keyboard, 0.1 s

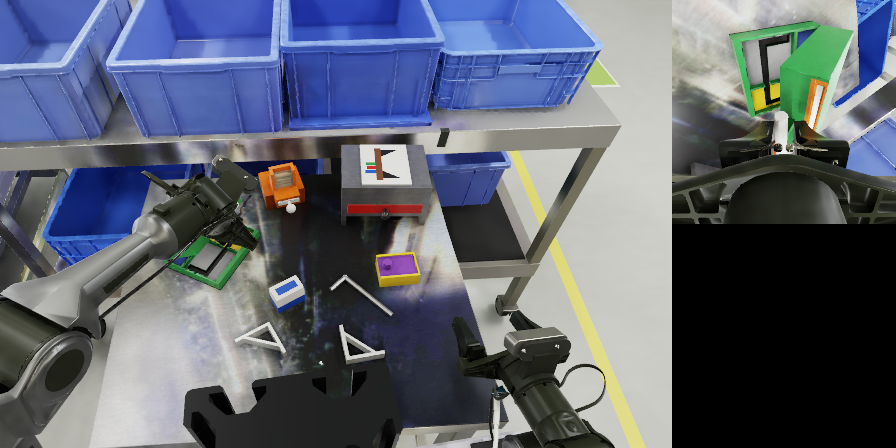R 237 620 335, -21 24 95, -98 -12 -18, 85. L -210 598 520, -19 81 56, -82 -44 37, 20. Camera 739, 0 76 66, 100 0 0

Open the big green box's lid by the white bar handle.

L> a14 r8 w7 i1 j2 x1
